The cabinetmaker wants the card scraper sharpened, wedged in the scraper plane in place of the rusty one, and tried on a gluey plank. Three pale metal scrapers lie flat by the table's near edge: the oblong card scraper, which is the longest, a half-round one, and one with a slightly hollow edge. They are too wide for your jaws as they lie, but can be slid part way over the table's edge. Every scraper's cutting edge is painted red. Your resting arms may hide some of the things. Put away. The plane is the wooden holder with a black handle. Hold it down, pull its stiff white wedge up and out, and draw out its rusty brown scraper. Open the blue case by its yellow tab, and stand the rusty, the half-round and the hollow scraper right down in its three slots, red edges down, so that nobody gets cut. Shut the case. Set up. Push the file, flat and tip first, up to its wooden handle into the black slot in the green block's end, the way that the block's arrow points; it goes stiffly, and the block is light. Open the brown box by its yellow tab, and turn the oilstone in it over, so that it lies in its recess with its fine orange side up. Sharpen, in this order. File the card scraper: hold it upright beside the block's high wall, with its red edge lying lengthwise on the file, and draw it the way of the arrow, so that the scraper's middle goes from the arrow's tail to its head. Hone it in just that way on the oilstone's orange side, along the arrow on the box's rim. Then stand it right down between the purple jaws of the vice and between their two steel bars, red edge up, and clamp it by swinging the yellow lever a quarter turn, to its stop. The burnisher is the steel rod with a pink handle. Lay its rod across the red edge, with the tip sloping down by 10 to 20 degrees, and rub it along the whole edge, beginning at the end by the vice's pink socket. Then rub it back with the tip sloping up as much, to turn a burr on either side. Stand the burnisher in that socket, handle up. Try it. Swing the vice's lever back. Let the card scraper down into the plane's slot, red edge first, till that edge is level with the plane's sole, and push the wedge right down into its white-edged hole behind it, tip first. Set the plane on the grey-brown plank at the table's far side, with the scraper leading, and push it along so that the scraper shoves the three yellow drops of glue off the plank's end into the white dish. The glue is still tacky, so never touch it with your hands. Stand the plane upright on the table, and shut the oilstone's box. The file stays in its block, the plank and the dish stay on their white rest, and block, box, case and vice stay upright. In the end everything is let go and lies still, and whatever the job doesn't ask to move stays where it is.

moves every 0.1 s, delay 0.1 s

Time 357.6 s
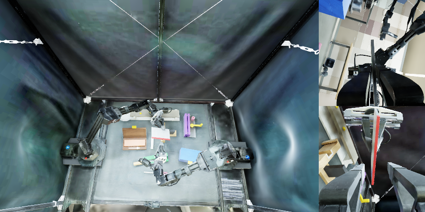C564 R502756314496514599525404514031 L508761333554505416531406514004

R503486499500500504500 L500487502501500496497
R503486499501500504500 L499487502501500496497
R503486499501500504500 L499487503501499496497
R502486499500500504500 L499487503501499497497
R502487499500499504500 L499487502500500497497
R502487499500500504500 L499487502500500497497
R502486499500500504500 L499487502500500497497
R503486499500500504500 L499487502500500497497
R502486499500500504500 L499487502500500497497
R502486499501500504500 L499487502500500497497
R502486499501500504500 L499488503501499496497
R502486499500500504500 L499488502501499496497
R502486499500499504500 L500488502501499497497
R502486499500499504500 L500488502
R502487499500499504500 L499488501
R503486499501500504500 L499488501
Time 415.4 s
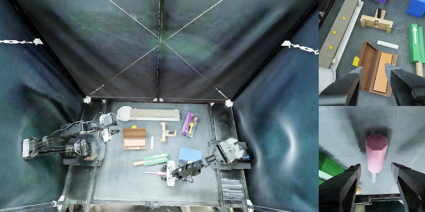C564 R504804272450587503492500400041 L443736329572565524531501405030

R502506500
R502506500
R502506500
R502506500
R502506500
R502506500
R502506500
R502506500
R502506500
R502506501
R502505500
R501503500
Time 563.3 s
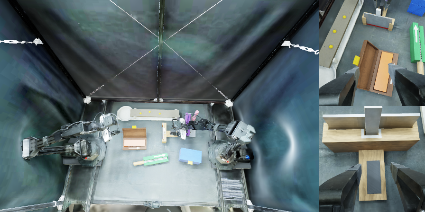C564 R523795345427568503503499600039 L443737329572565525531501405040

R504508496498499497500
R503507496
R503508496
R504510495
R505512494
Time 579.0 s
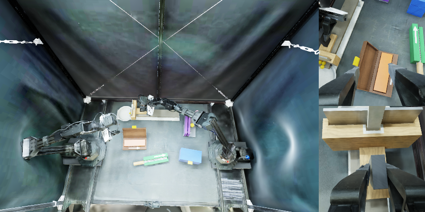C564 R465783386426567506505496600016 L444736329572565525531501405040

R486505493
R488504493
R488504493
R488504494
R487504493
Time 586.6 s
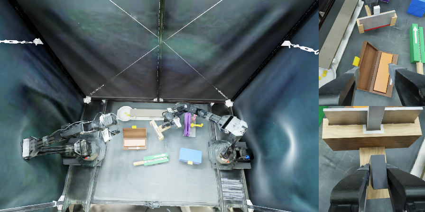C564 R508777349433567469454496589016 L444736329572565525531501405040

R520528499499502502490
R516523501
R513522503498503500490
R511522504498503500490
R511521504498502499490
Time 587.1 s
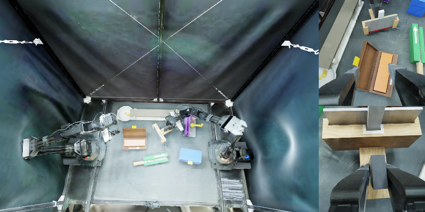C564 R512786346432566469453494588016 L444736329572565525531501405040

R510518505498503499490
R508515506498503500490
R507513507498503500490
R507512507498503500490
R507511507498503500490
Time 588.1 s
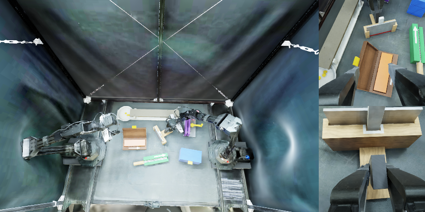C564 R513795346432566469453494588016 L444736329572565525531501405040

R507503506498502500490
R507503505
R506503505
R506503506498502499490
R506503506498502499490
R507503505498502500490
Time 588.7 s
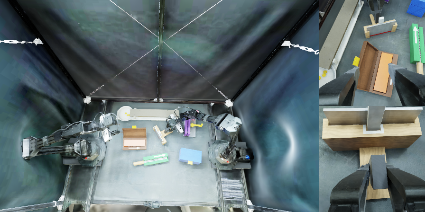C564 R513795346432566469453494588016 L444736329572565525531501405040

R506501506498503500490
R506501506498503500490
R506501506
R506501506
R506502506498502500525 L500500500499500500460
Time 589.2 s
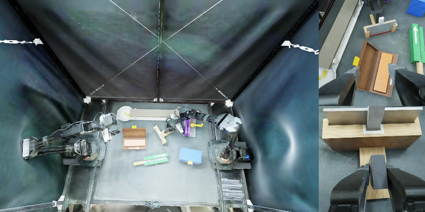C564 R513795346432566469453494588016 L444736329572565525531501405040

R506501506498502500525 L500501500499500501460
R506502506499502500520 L500501500500500501474
R506502507 L499500501500500500494
R506502507
R507502507
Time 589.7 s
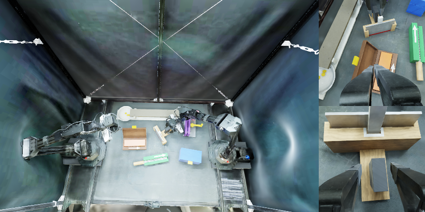C564 R513795346432566468453494588039 L444737329572566524531501405000

R507502507
R506503505
R505503503
R504488501 L502498503497497502500
R502473500 L504496506493494505500
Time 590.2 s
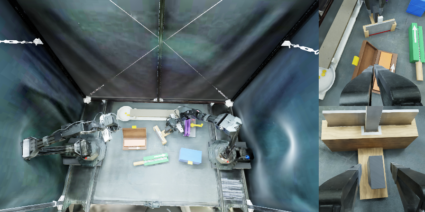C564 R513795347431566469454494589039 L444736329572566524531500405000

R500461499500499500500 L506496507491492507500
R499468501 L504497506493494505500
R502468494501500498500 L505495506492493505500
R506467488501502495500 L506495508490491506500
R507465487501502495500 L506495508490491506500
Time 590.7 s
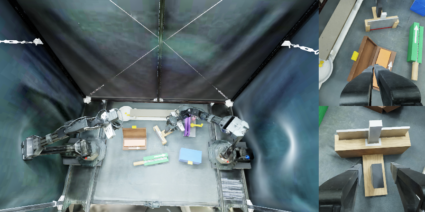C564 R514782345433568469455497589039 L445735332564574522541493409000

R511468484502504494500 L506495509490490507500
R516469483502507493500 L507494509489489507500
R517475484502506493500 L506495508490491506500
R520478484502508493500 L506497510490490507500
R523477486502511493500 L506499511489488508500
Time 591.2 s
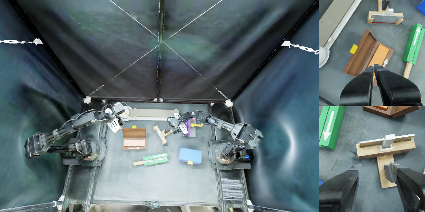C564 R519768337437574475463500593039 L448734335552583518554484418000

R520481489502509494500 L505499509491490506500
R522481490503511495500 L505502510491490506500
R525479491503514496500 L506504511490489508500
R521483492503511497500 L504504509491490507500
R521482494503512499500 L504507510491490507500
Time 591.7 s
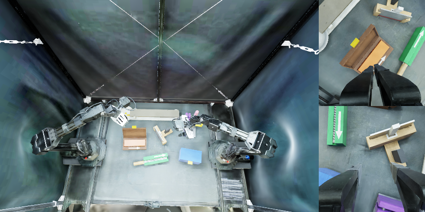C564 R527757330439579488480500598039 L451735340539591512569480430000

R525481496503516500500 L506510511490488507500
R521485498503513500500 L505508509492491506500
R521483499503514502500 L505512510491490506500
R524481500503518504500 L506517511489488507500
R518486501502513503500 L504513509491490506500
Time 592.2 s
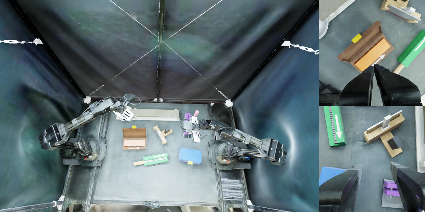C564 R537747327436577504502497600039 L454741344528596504581479445000

R517486502502513505500 L504518510491490506500
R521484504501517506500 L506525512490488507500
R515489503501512505500 L504519509492490506500
R514490504502510505500 L502521508492490506500
R516489506500513506500 L503526508491490506500
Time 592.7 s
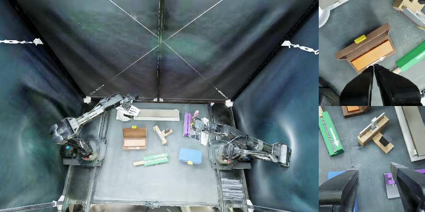C564 R545737326431570519523497597039 L457751349518598494590481461000

R514489505500512506500 L502524508492490505500
R507498504501506502500 L500526508492489506500
R502504505 L499531508491488507500
R500507506 L498526506492490506500
R499507505 L496527505492490506500
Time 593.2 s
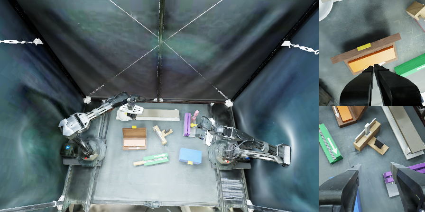C564 R550732326427563526533499594039 L458764353510598482597487478000

R499508506 L495527504492489506500
R499508505 L494527503492490507500
R499508505 L495517501495493505500
R498508505 L495513499496494504500
R498508506 L495512498496494504500
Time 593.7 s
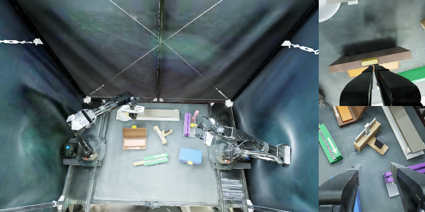C564 R550732326427563526533499594039 L457775356505596474599493492000

R498508505 L494512498496495504500
R498508505 L494510498496495503500
R498508505 L495508498497496502500
R498508505 L496506498497496502500
R498508505 L495506497497496503500
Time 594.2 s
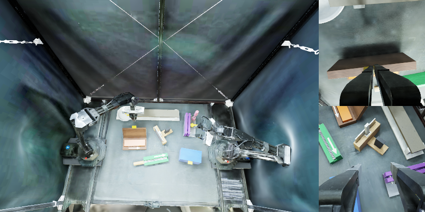C564 R550733326428564527533499594039 L456781357503595469600496498000

R499506505 L496505497497496503500
R498505505 L496504497498497502500
R498504504 L496501498
R498504504 L497498497
R498505504 L497498497
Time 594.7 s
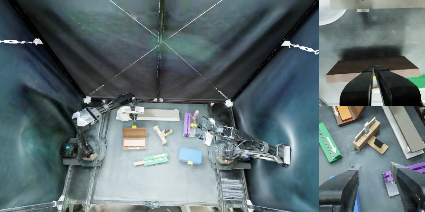C564 R550733326428564526533499594039 L456784357502594467600499501000

R499504505 L497498497
R499504504 L497497496
R499504505 L497497497
R499504504 L496497497
R498504504 L497497496
R498504504 L497497496
R499504505 L497497496
R499504505 L497497496
R498504504 L497497497
R498504504 L497497496
R498504504 L498503493
R499504505 L498508489
R499504504 L498512486499499501500
R499505504 L499513485
R498504504 L500514484
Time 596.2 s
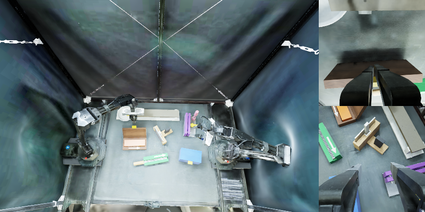C564 R550733326428564527534499594039 L456787356502594466600499503000

R499504504 L500514484499499501500
R499504504 L499507487
R498505504 L499501490
R498504504 L498497493
R499504504 L498496493
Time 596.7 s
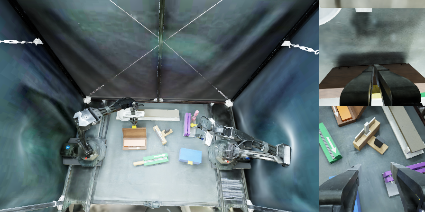C564 R550733326428564527534499594039 L456792352502594466600499504000

R499504504 L498491488501500501500
R499504505 L499485483
R498504504 L500480480503501500500
R498504504 L500478480504501500500
R499504504 L499479479504501500500
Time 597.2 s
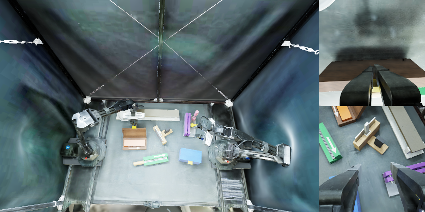C564 R550733326428564526534499594039 L456790349501594467600500505000

R499504504 L498480478504501500500
R499504504 L498482477504501500500
R499504504 L498483476505501500500
R499504505 L498485476505501500500
R498504504 L498487475505501499500
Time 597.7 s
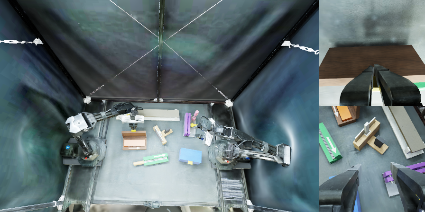C564 R550733326428564526534499594039 L456785341501596472600501504000

R499504504 L497489475505501500500
R499504504 L498490475505500500500
R499504504 L497493475505500500500
R499504504 L497495475505501500500
R499504504 L497497475505501500500
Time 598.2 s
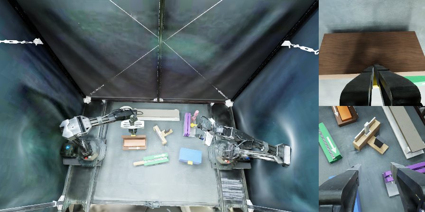C564 R550733326428564526533499594039 L457783332501598479600500505000

R499504504 L497499476505501500500
R498504504 L497501476505501500500
R499504504 L497502477505501500500
R499504504 L497504478505501500500
R499504504 L496505479505501500500
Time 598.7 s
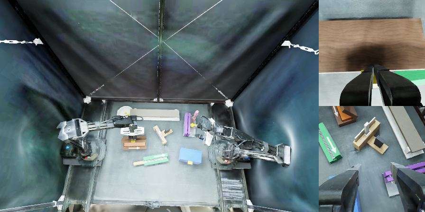C564 R550733326428564526534499594039 L457784323500599485600500504000

R498505504 L496508480505501500500
R499504504 L496508481505501500500
R499504505 L496510482505500500500
R499504504 L496511483504500500500
R499504504 L495514485504501500500
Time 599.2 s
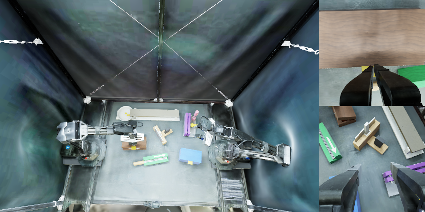C564 R550733326428564527534499594039 L458789315501600492600500505000

R499504504 L495516486505501500500
R499504504 L494511490503501501500
R499504504 L495511492503501501500
R498504504 L494512494503500502500
R499504504 L495512493503500501500
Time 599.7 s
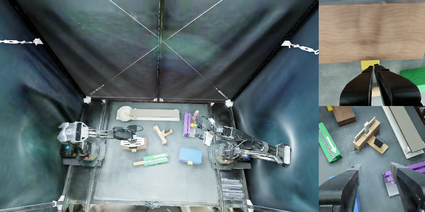C564 R550733326428564526534499594039 L458794311502600497600499504000

R499502503 L494508494
R499502502 L494507496
R500502502 L494508497
R500502502 L494509496
R500502501 L494509496501501502500
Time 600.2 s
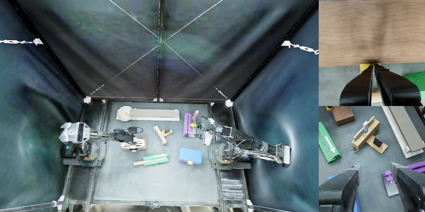C564 R549734327429565527534498594039 L458798310502600498600498504000

R500502502 L494508496
R500501502 L494508495
L494507496
L494507496
L494507496
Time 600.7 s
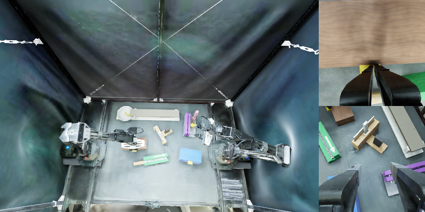C564 R550734327429565527534498594039 L458799310502600499600498504000

L493507496
L493507496
L493507496
L493507496
L493507496
L493507496
L493507496
L493507496
L493507496
L493507496501500502540
L493507496501500502540
L500500500500500500531
L500500500500500500512
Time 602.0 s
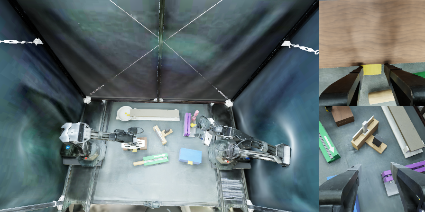C564 R549734327429565527534498594039 L459799310503600499600497505033

L498501500
L497501501
L498501500
L499500500
L500500500
hold
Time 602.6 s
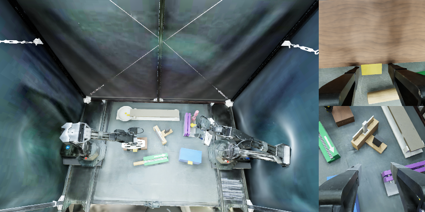C564 R549734327429565527534498594039 L459799310503600499600497505039

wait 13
L499496500
L499492500
L499488500
L500484500
L500474500
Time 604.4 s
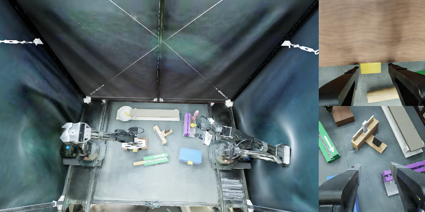C564 R550734327429565527534498594039 L460798310502600499600498504040

L500466500
L500461500501501497500
L499461500501502497500
L497461501505508495500
L495462502508514493500
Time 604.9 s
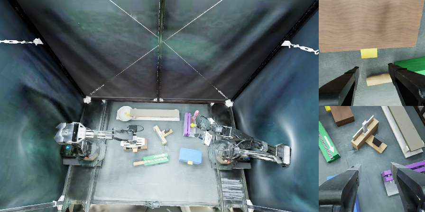C564 R550734327429565527534498594039 L460785310503600499600497503040

L494466501510518492500
L494469500510519491500
L493473501511520491500
L491475502511520492500
L491476501511520492500
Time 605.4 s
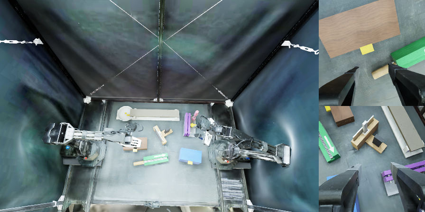C564 R550734327429565527534498594039 L458773311517598510596486476040

L490477502511519492500
L491477502511519492500
L491478502511519492500
L491478501511520492500
L491478501511520492500
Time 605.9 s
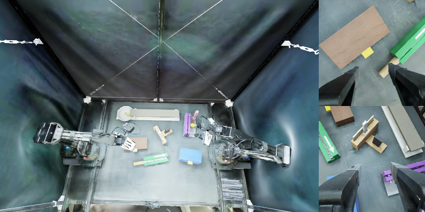C564 R550734327429565527534498594039 L455763311533593518582481447040

L491478501511519491500
L492479502511519492500
L492479502511519492500
L492479501511519492500
L492480501510519492500
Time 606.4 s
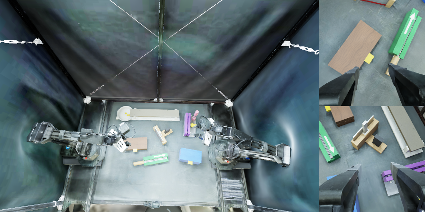C564 R550734327429565527534498594039 L452753312550584520561482422040

L492480501511520492500
L492480501510519492500
L492481502510518492500
L493481503509517492500
L493481502509518492500
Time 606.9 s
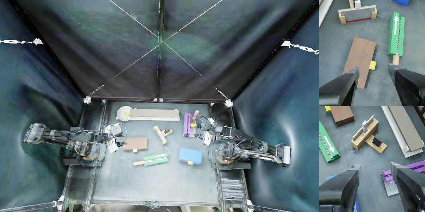C564 R550734327429565527534498594039 L450743313566573515531490406040

L493481502509517492500
L493482501508517493500
L495490500505510496500
L498497499501503498500
L500501497
